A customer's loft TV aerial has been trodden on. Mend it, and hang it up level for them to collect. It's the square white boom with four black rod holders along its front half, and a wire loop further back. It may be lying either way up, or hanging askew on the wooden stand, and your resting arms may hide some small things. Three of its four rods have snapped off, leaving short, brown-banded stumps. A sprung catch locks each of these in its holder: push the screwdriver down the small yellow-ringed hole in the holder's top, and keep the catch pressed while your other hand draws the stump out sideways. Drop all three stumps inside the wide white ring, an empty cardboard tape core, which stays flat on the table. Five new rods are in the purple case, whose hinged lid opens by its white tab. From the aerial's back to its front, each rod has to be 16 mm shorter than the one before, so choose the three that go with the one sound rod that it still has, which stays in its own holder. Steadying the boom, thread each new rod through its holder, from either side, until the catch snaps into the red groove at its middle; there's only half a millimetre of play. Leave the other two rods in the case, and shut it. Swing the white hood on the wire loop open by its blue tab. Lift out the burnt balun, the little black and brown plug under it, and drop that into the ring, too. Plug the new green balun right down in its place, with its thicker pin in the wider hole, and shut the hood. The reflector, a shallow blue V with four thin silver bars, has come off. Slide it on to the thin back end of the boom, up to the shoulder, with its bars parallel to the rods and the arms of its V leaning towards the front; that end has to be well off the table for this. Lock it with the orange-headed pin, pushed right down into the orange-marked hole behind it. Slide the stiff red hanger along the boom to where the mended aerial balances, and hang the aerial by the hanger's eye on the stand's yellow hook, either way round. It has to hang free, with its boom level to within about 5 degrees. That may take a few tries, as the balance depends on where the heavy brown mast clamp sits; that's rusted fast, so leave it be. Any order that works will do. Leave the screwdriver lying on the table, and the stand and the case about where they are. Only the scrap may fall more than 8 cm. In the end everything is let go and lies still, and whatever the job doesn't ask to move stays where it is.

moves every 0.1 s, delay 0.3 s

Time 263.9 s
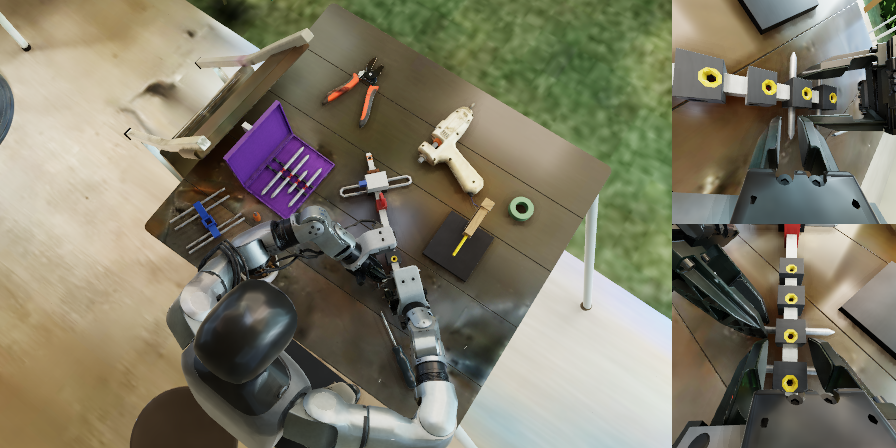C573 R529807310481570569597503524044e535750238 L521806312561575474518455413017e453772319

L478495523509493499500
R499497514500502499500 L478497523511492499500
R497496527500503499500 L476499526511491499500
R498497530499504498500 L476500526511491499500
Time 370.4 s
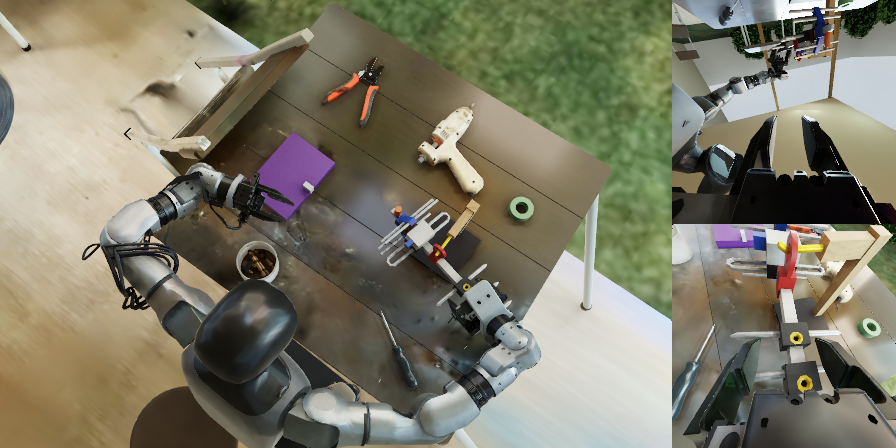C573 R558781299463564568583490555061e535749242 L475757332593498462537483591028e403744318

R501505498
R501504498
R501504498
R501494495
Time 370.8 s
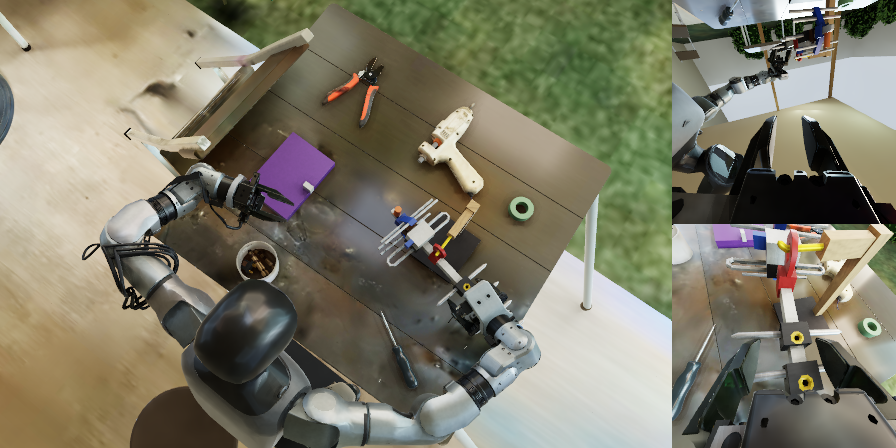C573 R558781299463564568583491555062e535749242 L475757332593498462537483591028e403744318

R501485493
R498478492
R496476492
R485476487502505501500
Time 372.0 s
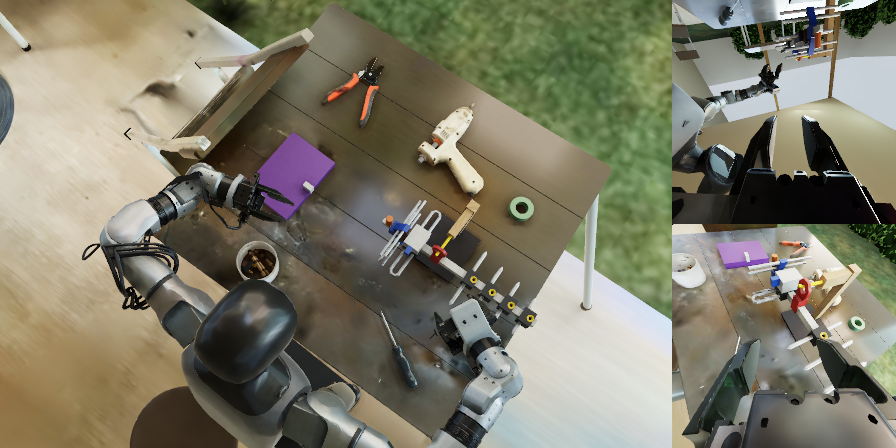C573 R549767290472562574589489543062e530735221 L475757332593498462537483591028e403744318

R496495497502503500500
R497497497501503500500
R499499498
hold
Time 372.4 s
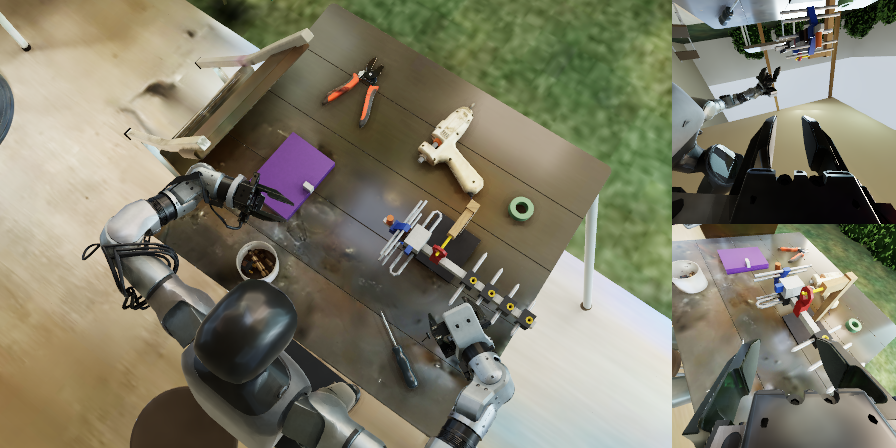C573 R547765289474560576590487541062e527730219 L475757332593498462537483591028e403744318

R503502499
R504502498
R504502498
R504502498
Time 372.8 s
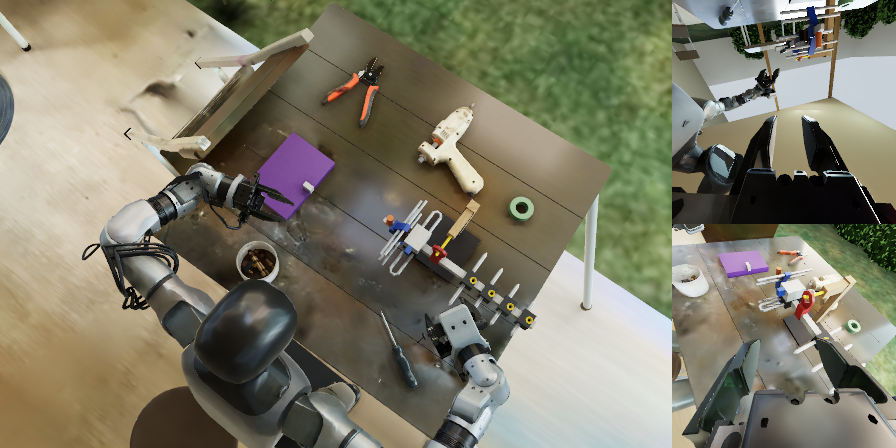C573 R545764289475559577591487540062e526727218 L475757332593498462537483591028e403744318

R504502498
R504502498
R503501499
R502500499
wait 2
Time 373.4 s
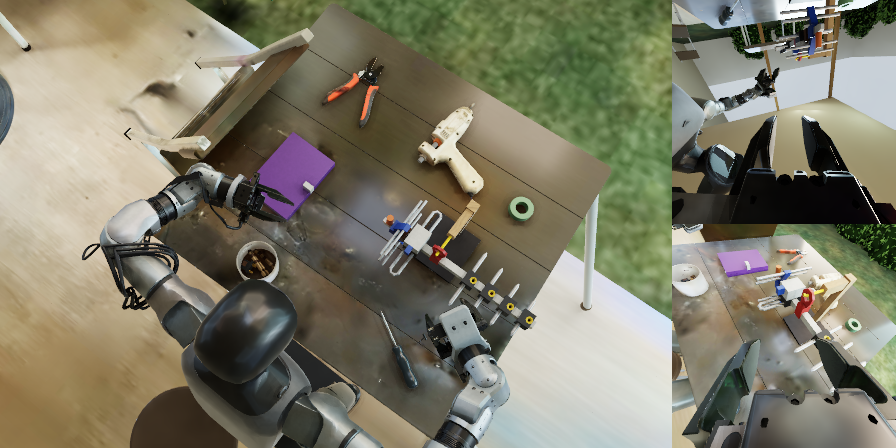C573 R546764288475559577591487539062e526727218 L475757332593498462537483591028e403744318

hold
hold
hold
hold
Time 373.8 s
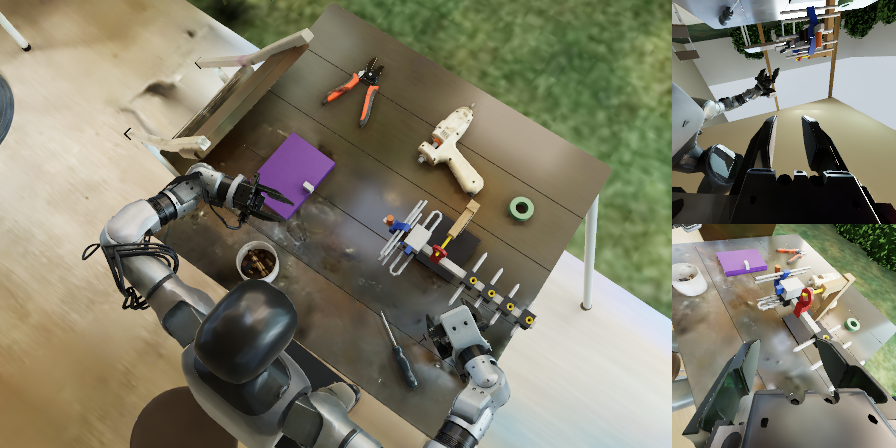C573 R546764288476559577591487539062e526727218 L475757332593498462537483591028e403744318

hold
hold
hold
hold
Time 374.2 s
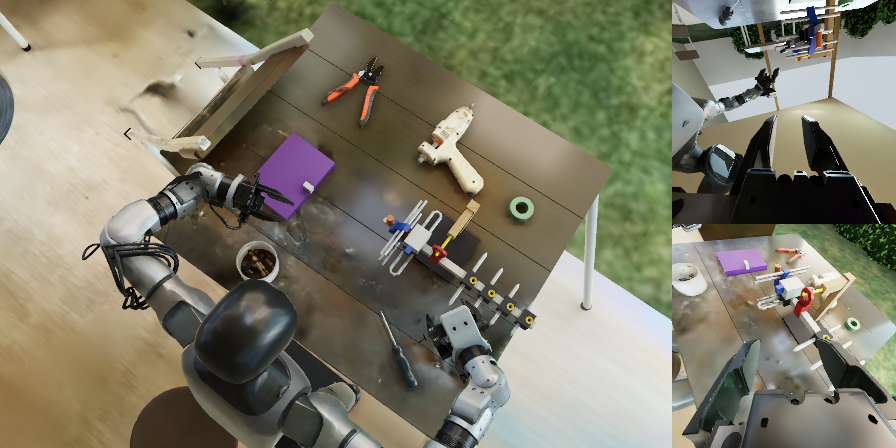C573 R546764288476559577591487539062e526727218 L475757332593498462537483591028e403744318

hold
hold
hold
hold
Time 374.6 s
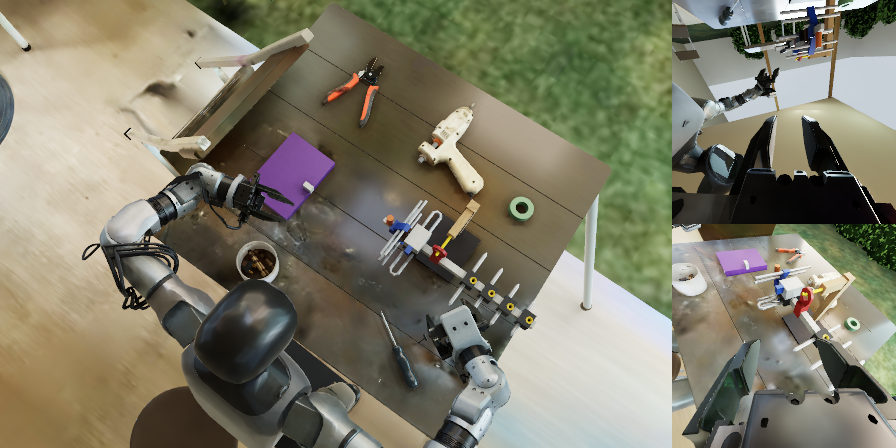C573 R546764288476559577591487539062e526727218 L475757332593498462537483591028e403744318

done
